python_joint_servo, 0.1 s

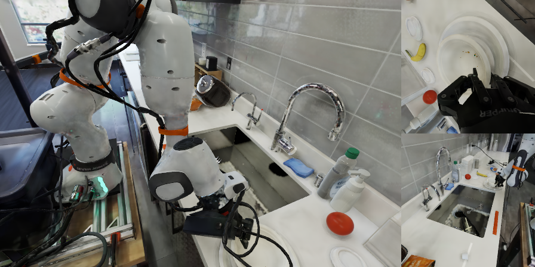R joints -30 28 -21 -148 -22 208 -67, 368 -399 214, 35 -39 -85, -57 63 -53, 27. Camera 132 -616 787, 32 76 -57, 93 -36 5
arm.servo_j([-0.522, 0.485, -0.375, -2.579, -0.380, 3.637, -1.167])
arm.gripper.move(0.027)

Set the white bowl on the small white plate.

arm.servo_j([-0.483, 0.363, -0.421, -2.665, -0.383, 3.597, -1.187])
arm.gripper.move(0.026)
